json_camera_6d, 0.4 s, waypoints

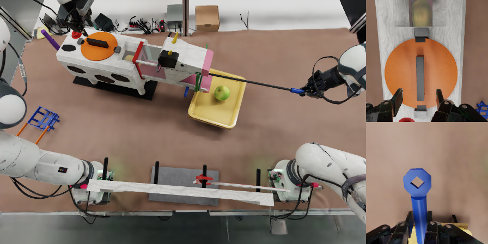R 554 -140 842, -31 26 91, -25 91 -34, 21. L -422 -409 809, 2 35 94, -25 91 -33, 51. Camera 1040, -2 -35 -94
{"right": {"position": [0.554, -0.140, 0.842], "rotation": [0.917, 0.334, 0.219, -0.248, 0.906, -0.343], "gripper": 0.021}, "left": {"position": [-0.422, -0.409, 0.809], "rotation": [0.969, 0.224, -0.102, -0.246, 0.911, -0.332], "gripper": 0.051}}

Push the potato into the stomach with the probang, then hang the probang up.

{"right": {"position": [0.399, -0.170, 0.871], "rotation": [0.917, 0.332, 0.220, -0.247, 0.908, -0.338], "gripper": 0.000}, "left": {"position": [-0.422, -0.409, 0.809], "rotation": [0.969, 0.224, -0.103, -0.246, 0.911, -0.332], "gripper": 0.051}}
